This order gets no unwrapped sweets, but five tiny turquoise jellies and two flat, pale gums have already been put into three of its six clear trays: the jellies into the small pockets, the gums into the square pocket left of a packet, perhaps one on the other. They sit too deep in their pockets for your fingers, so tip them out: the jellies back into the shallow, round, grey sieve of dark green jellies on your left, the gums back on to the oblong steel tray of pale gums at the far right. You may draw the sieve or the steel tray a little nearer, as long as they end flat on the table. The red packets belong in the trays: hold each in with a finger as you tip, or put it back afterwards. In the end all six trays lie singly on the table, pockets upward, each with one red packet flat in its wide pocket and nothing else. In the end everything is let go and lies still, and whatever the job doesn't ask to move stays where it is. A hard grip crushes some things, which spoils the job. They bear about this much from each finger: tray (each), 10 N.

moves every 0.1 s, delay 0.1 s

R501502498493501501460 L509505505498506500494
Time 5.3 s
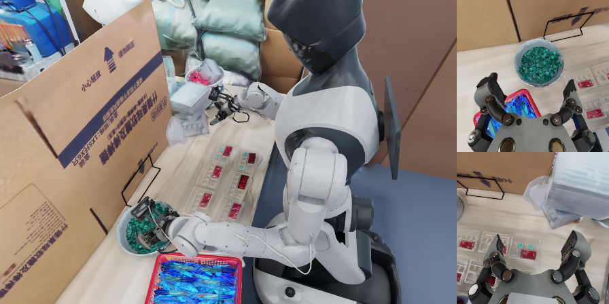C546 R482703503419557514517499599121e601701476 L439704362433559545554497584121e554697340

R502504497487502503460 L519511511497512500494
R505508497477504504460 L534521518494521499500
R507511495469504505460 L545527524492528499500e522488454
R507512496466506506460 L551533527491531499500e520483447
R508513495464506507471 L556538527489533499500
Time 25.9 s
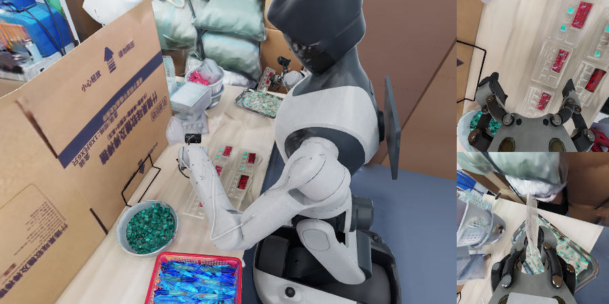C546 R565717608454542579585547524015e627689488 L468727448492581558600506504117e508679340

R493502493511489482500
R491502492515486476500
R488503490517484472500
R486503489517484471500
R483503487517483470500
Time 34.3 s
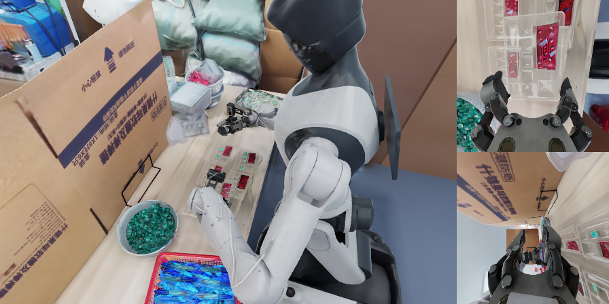C546 R489716494404508473508600501033e612700465 L493740405511581558596507471107e522669304

L518528465498506499500
L511527481499503499500
L504526490
L501521497
L501519499e495503505
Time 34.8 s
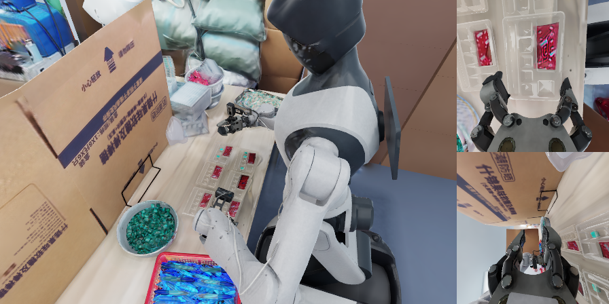C546 R489716495404508473508600501033e612700465 L499752394515581556593507464107e527666298

L500511499e494500503
L499504499
L498501499500500500510
L499501499500500500510
L499501499500500500507
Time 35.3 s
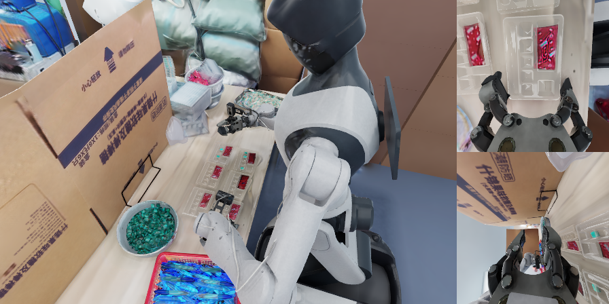C546 R489716495404508473508600501033e612700465 L499756393516581556593507464112e525666299

hold
hold
hold
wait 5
R501502500505496501540 L500489500
R501504500510492503540 L500479500
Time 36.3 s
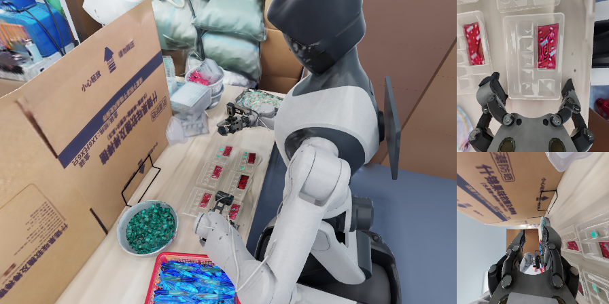C546 R489716495404508472508600503039e612700467 L499755393516581556593506464116e525666299

R501508501517485505540 L494463499503496498500
R502511500522480507540 L490452498505492494500
R503513503526478508538 L481461494510485488460
R503514503527476508523 L475474494515479484460
R502513504527476508509 L472485489515476481460
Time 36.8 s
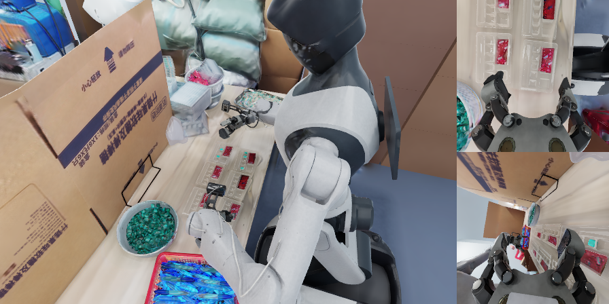C546 R491719494414511450492594533106e608699481 L496738394518573566597498476104e526658294

R501513505527476508500 L473487490515475480460
R502514504527476508500 L473487490516476480462
R502514504527476509500e480481541 L473487490516476481476
R502514503527476509500e482479539 L473487490515476481491e502497498
R505517504528475508500 L475487490515477480500e502498498
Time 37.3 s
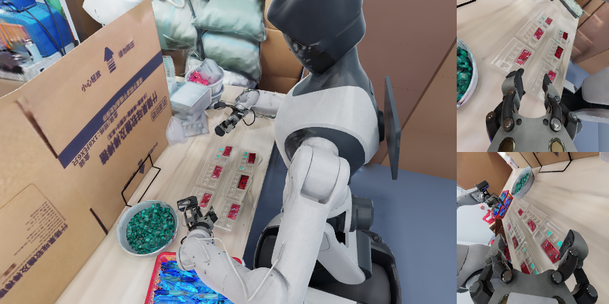C546 R492726495439530427457565562114e597694501 L482729391505544590592463513036e528657292

R503516504527475508500 L475489490515477480500
R511522507530473507500e466395581 L476488491516476480500
R517528514534469509500e461408558 L477488492516477480500
R523533523539466510500e467427539 L478488492516477480500
R526533528540465511500e476446525 L477488492516477480500
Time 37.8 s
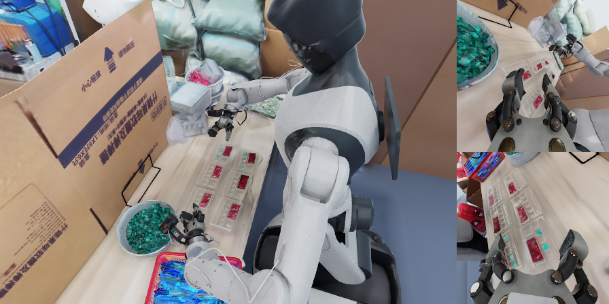C546 R488730490459551424428533561114e587671526 L468720387475518595561426530035e531657291

R522528524537467510500e484465514 L479487494517478480500
R511516512525477507500e490482506 L478486493516478480500
R502506500512487504500 L478485494516478480500
R501503498505495502500 L481486495514481484500
R500501496 L485489496512484487500e508503499
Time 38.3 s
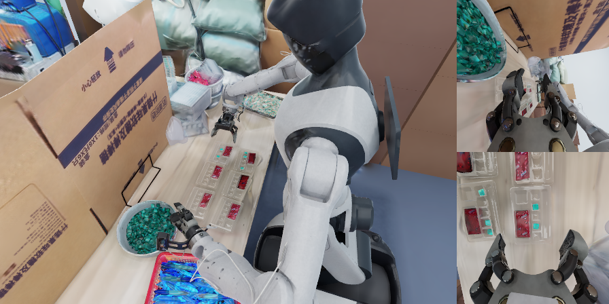C546 R495741497479581446405497532114e579656532 L453713382438507578512403519035e533657290

R501500497 L488491497510487489500e507504499
R502501499e495491502 L490491498509489490500
R502501499e495491502 L495495500505494494500
R501500500 L500497501
hold
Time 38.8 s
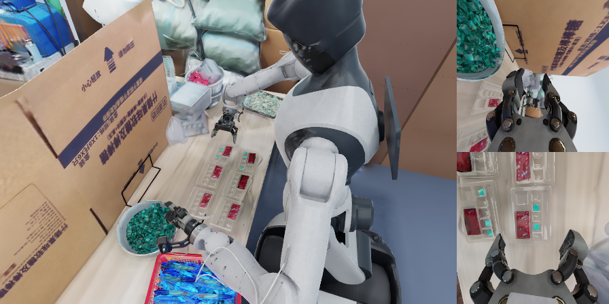C546 R495741497479581446405496532114e578654533 L448709381426508567494400505035e535658289

R501501498
hold
hold
hold
hold
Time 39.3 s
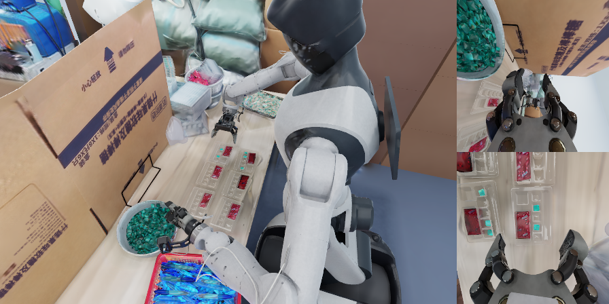C546 R495742496479581446405497531114e578654533 L448709381426508566494400505035e535658289

hold
R500509500500499500500
R500518501
R501526502500498499500
R502529501
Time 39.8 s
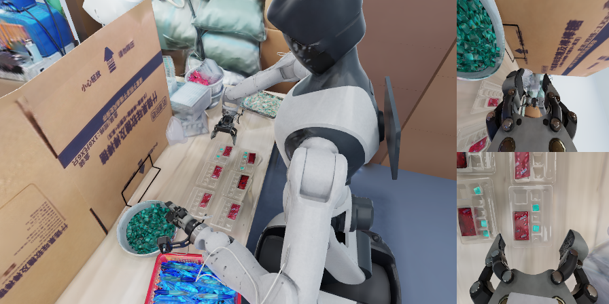C546 R494746496479581445405496530114e576656532 L448709381426508566494400505035e535658289

R502527500500499499495
R502524500501499499495e485502494
R501514501501499499495e489498497
R501504502501499500495
R499499502500500500495
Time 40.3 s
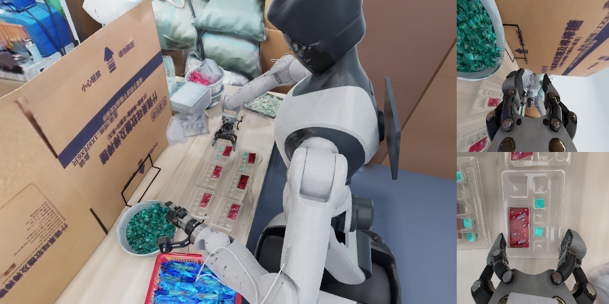C546 R495756496481581445404497528109e571659529 L448709381426508566494400505035e535658289

R500500501500500500495
R500500502500500500495
R500500501500500500495
R500501501500500500508
hold
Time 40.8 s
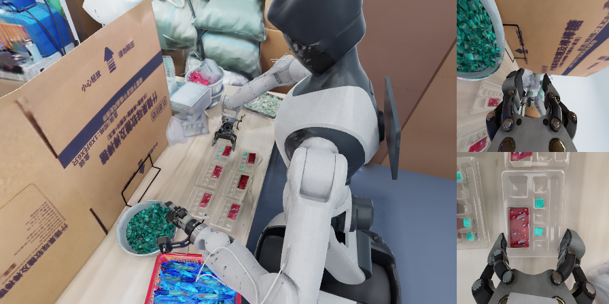C546 R495755497481581445404497528107e571658529 L448709381426508566494400505035e535658289

hold
hold
R501490500 L502502505500501500500
R501480500 L505504510500502501500
R493466492500502500500 L508506516500503501500
R488459483500504501500 L510509519500504500500
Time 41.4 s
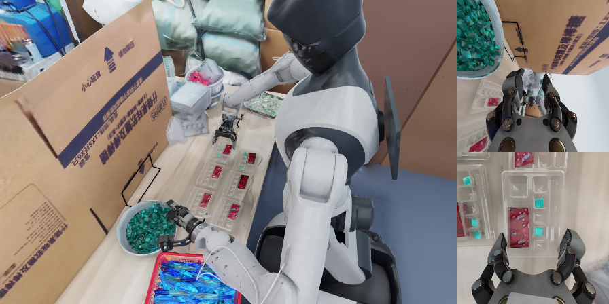C546 R495752496482581445404497527107e572657530 L449710383427508567495400506035e535659290

R478465464500506502500 L513511525501505500500
R473477453500508501500e485494497 L515513529501506500500
R472482443499507500500e477500492 L517514533501506500500
R472484444500507500500 L517514534501507500500
R471483443499507501500 L519515535501507500500
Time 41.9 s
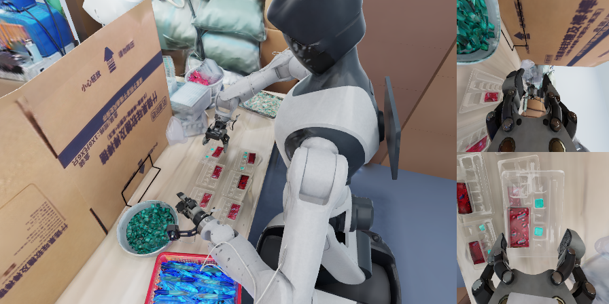C546 R483738477474582449409497542107e567654529 L457716397434507575496400505035e536668296

R471483442499507501500 L518515534501506501500e505523518
R471483442499507501500 L517514532501506500500e506522518
R471483441499507501500 L515513529501506500500
R474484447499507501500e473514473 L511510523501504500500
R477486453499506500500e476514472 L510508519501504500500
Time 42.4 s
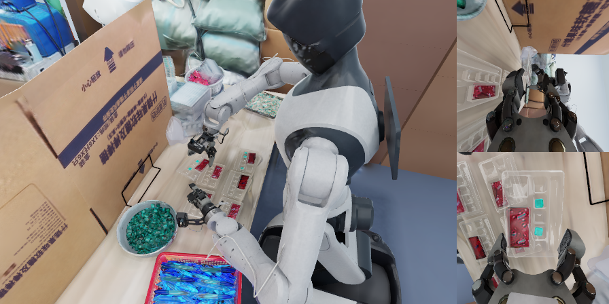C546 R467730450465582454417496556107e553658520 L465722412442505581497400505035e537677304

R484491464499504500500 L508506515501503500500
R488493472499503500500 L506505513500502500500
R494497487 L504502508
R498498495 L502501503
hold
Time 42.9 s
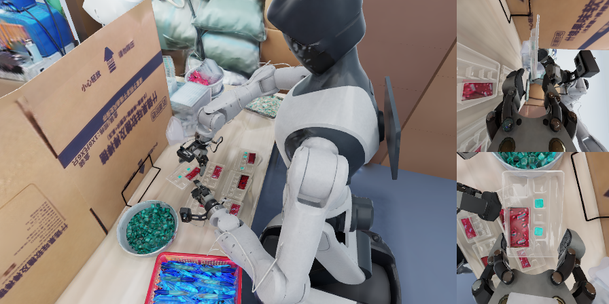C546 R461727437462581456421497561107e546661512 L468725418445505583497400504035e537681308

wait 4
L495500509
L490501516
L486500523
L485502526
L487501524501501501495
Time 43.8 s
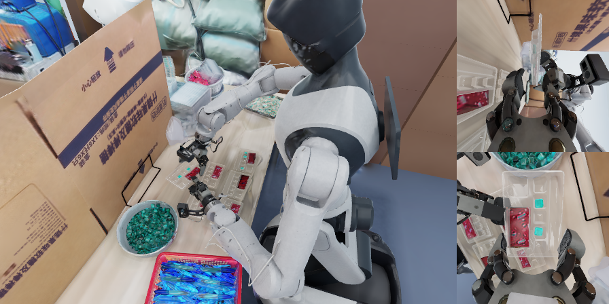C546 R461727437462581456421497561107e546661512 L464726425445505583497400505035e535683313

L489501519501501501495
L494500510500500500495
L499499503500500500495
L501500500500500500495
L501499500500500500495
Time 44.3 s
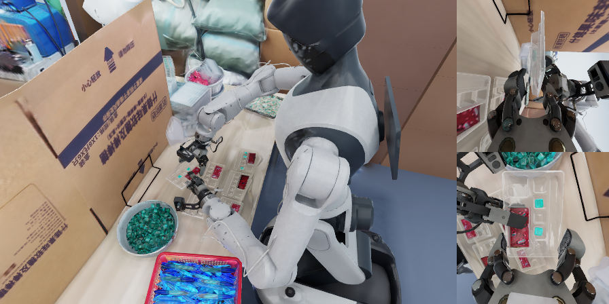C546 R461727437462581456421497561107e546661512 L460726431445505584498400504028e532686319

L501499500500500500495
L501500500500500500495
L500501500500500500495
L500501500500500500495
L500500500500500500495
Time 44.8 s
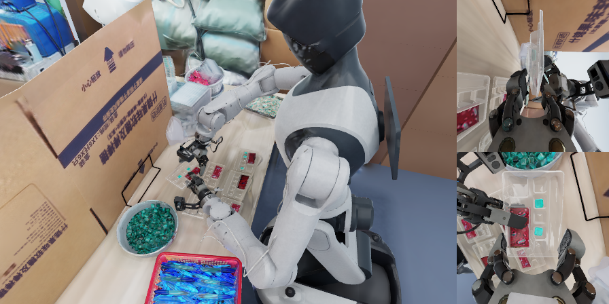C546 R461727437462581456421497561107e546661512 L461726431445504584498400504019e532686319

L500500500500500500495
L500500500500500500495
L500500500500500500495
hold
L500500500500500500508
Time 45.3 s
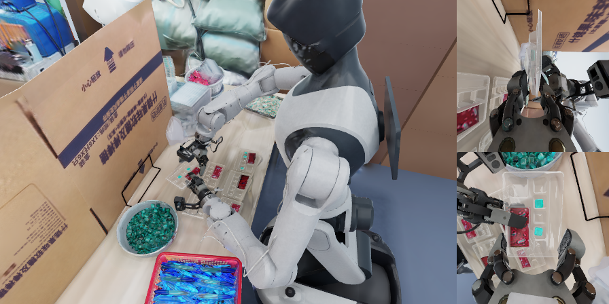C546 R461727437462581456421497561107e546661512 L461726431445504584498400504016e532686319

R500500500500500500514
R500500500500500500510
R500500500500500500505
hold
hold
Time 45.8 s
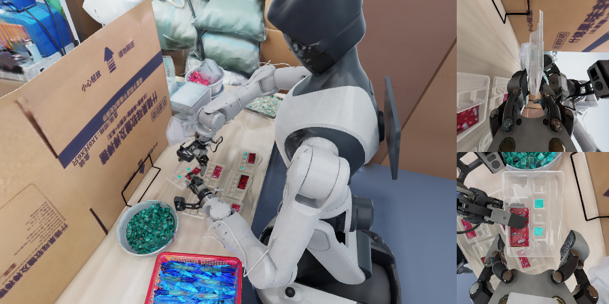C546 R461727437462581456421497561117e546661512 L461726431445504584498400504016e532686319

hold
L494501491
L488501483
L475501466495498502500
L468499456492496503500
L466495448483490507500
L470493447475486510500
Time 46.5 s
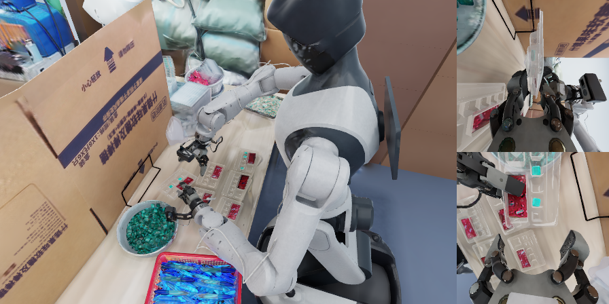C546 R461727437462581456421497561117e546661512 L451727417441512580500401514016e531681312

L474489449472486511500e507481474
L476490451471486510500e507485481
L476488452472485511500
L476488452471485511500
L478489457474486510500
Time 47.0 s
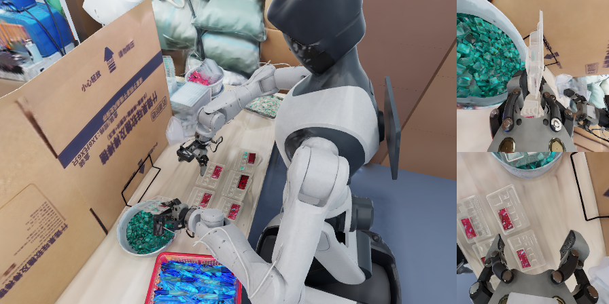C546 R461727437462581456421497561117e546661512 L437725389418534547506424565016e532673301

L479489462477488510500
L486493473483492507500
L490495482489495504500e501503503
L495497491494497502500e502504502
L498499498
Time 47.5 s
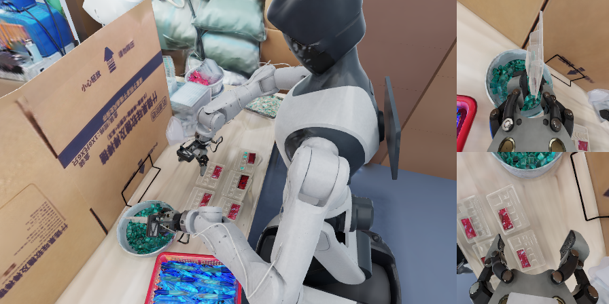C546 R461727437462581456421497561117e546661512 L429722374408534521501450587016e531672301

hold
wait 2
L499500500495502502500
L499500499490504503500
L499503496481507503500
L498503494474510505500
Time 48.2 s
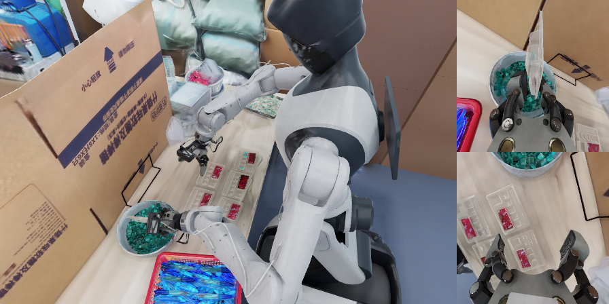C546 R461727437462581456421497561117e546661512 L429722374408533520506461592016e529671301

L497502494471511506500
L497503494469511506500
L497501495468512506500
L497499495468512506500
L496498495468512507500e489487499
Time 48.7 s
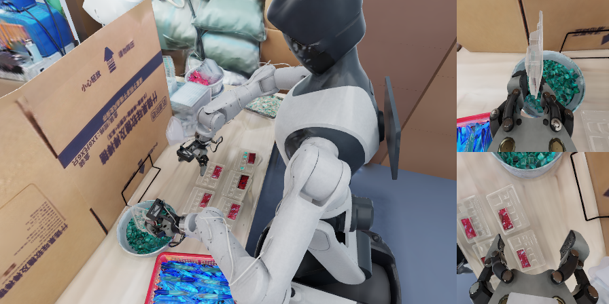C546 R461727437462581456421497561117e546661512 L428724372408534520527516595016e521663299

L496500496468512507500e491490500
L497502495471510506500
L497502496473509505500
L497501497481507504500
L498500498488505502500e501500499
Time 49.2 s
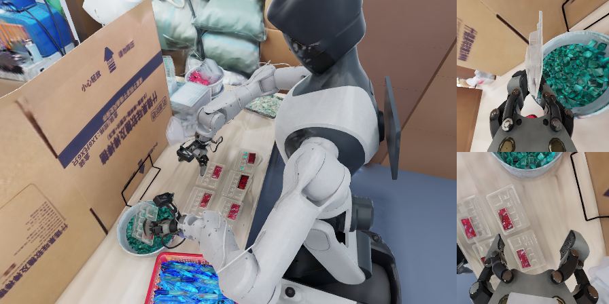C546 R461727437462581456421497561117e546661512 L427725371408534521539564567016e515657300

L498501497493502501500e504502499
L499501497
hold
hold
hold
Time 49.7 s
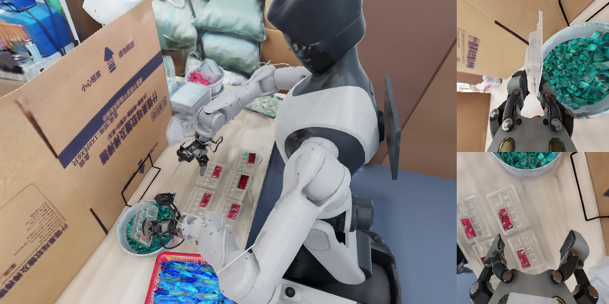C546 R461727437462581456421497561117e546661512 L427725371408534521539570560016e516658300

L501499500506498499500
L501498500512495497500
L502497502521492496500
L502495503528490495500
L503496504532489494500e523520498
L503495504534488494500e527523500
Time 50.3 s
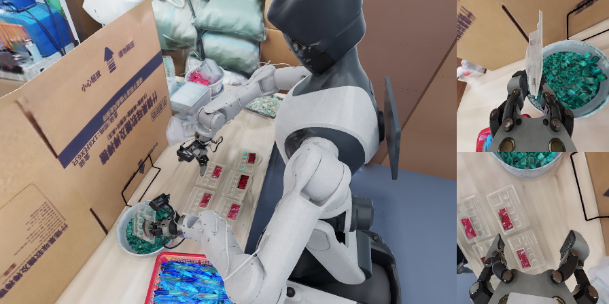C546 R461727437462581456421497561117e546661512 L427723371408534520534542584016e520661299

L504497503534487493500
L503497504534487493500
L503496507534488493500
L504497509535489493500
L508498517535493491500e528524511
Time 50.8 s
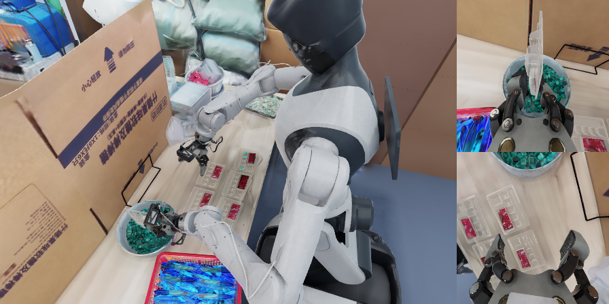C546 R461727437462581456421497561117e546661512 L428722373408534521517485598016e531671300

L512500524535498489500e528522511
L518502535534505488500
L521503542533510489500
L523505546532513489500
L524508547531514488500
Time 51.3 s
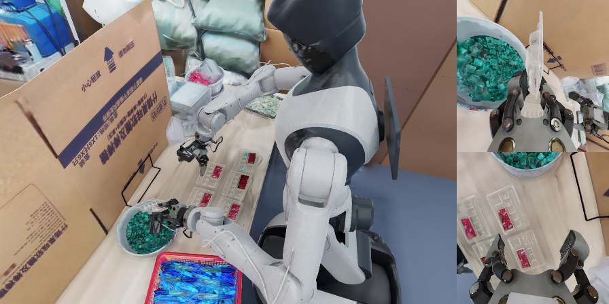C546 R461727437462581456421497561117e546661512 L436722389417533546509428568016e542680305

L524508548530514489500
L523507548530514489500e504521529
L524506548526513490500e504521533
L523504546523510492500
L522501541515507495500
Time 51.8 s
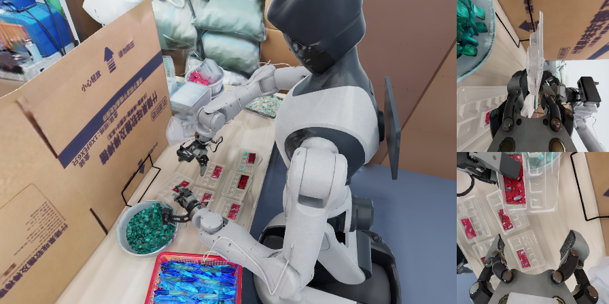C546 R461727437462581456421497561117e546661512 L450726414440514579502402519016e544688316

L523501537507504497500
R500500500500500500495 L519497529503501499500
R500500500500500500495 L516497523
R500500500500500500495 L509498512
R500500500500500500495 L503498504
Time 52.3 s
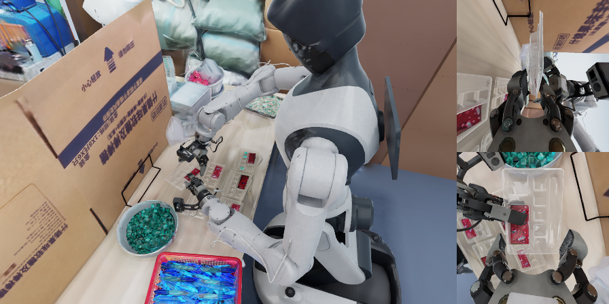C546 R461727437462581456421497561112e546661512 L460726431445505584497400504016e547693325

R500500500500500500495
R500500500500500500495
R500500500500500500495
hold
hold
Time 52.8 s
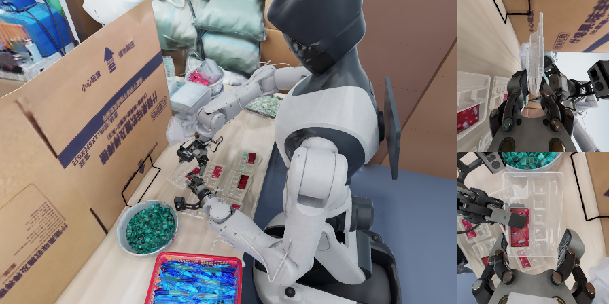C546 R461727437462581456421497561105e546661512 L461726431445505584497400504016e547693326

hold
L500499500500501501519
L500499501500500501519
L500500500500500500512
hold
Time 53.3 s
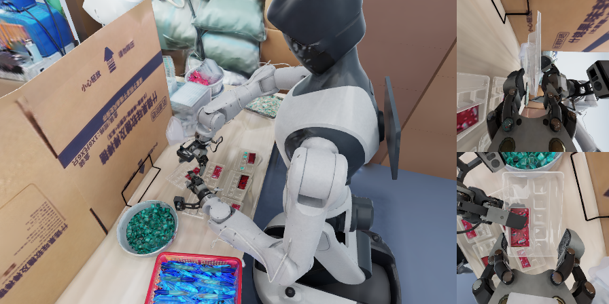C546 R461727437462581456421497561105e546661512 L460725431445505584498400504032e547693325

hold
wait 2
L506500491
L511500482
L514496464500499500500
L515492452500497500500
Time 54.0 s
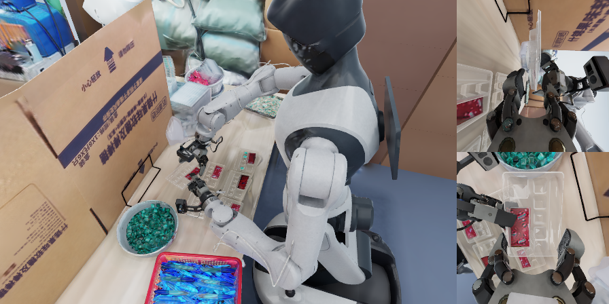C546 R461727437462581456421497561105e546661512 L464725426446505584497400504033e549691321

R505502509500498500500 L498487446499494500500
R509505517500497500500 L480482444499491499500
R517509533500495500500 L470477443498489500500e512485478
R524512541500493500500 L471477444498489500500e513486482
R528516552501493499500 L473478449499489500500
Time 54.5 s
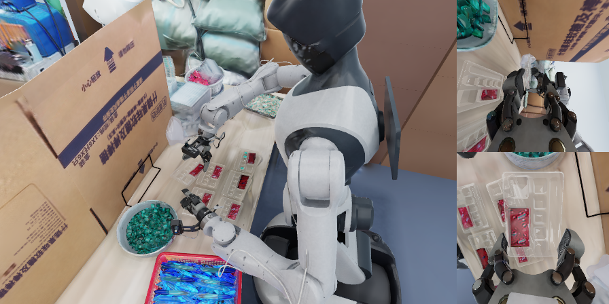C546 R465728445465581453417497556105e551660517 L458717399435507576495400505033e556683306

R530516555501492499500 L475480453499490500500
R530517557501493499500e536498521 L482485466499493500500
R530517557501493499500e535499518 L487490476499496500500
R530516556500493499500 L494495488
R530516558500493499500 L497497495
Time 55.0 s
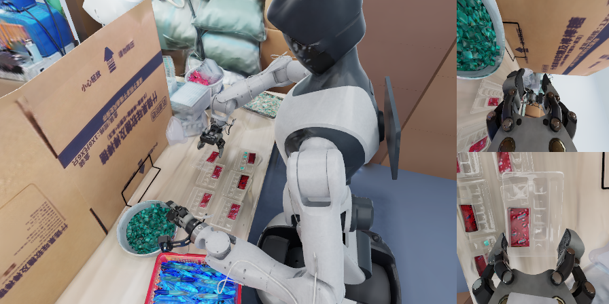C546 R479735468472581449410496542105e566658527 L448710382426508567494400506033e558678300

R530516557500493499500
R530516555500493499500
R522521541501495499500
R515526528501497499500
R509526511
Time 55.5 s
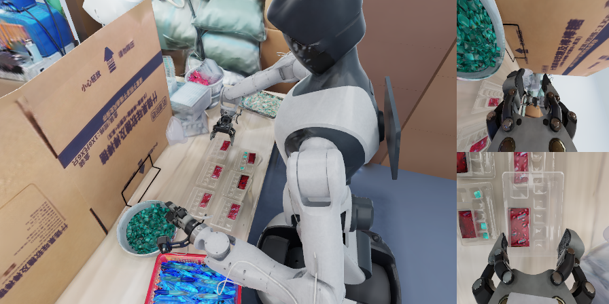C546 R493744496480581446404496529105e575656531 L448709381426508567494400506033e558677300

R505524503e489501496
R501520498e487500496
R501517499
R499509499
R501504498
